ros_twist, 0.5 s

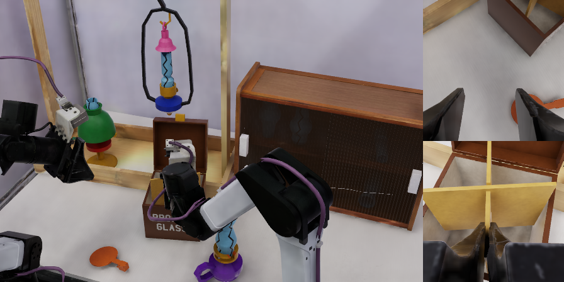R 295 59 142, 87 45 -22, 46 -89 -1, 4. L 208 249 219, 75 -43 -50, -50 -87 -1, 45. Camera -545 -301 884, 79 26 -55, 31 -95 0

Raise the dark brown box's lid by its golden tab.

right_twist: {linear: {x: -0.001, y: 0.001, z: -0.012}, angular: {x: 0.00, y: -0.01, z: -0.03}}
right_gripper: {position: 0.000}
left_twist: {linear: {x: 0.000, y: 0.000, z: 0.000}, angular: {x: 0.00, y: 0.00, z: 0.00}}
left_gripper: {position: 0.045}
